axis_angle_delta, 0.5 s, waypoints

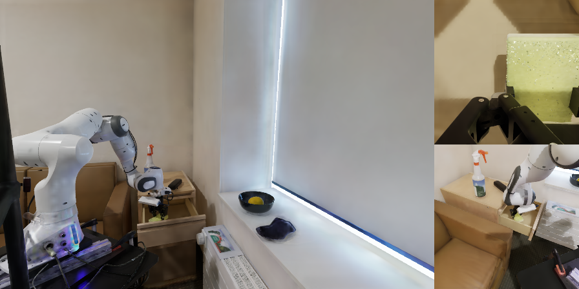R 610 98 -132, 5 -1 -100, -3 100 -1, 58. Camera -382 -806 542, 89 44 -14, 45 -89 2

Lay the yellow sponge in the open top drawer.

position: 2.2 0.3 -3.6; rotation: 0.25 -0.62 -0.75 2.1; gripper: 1.8
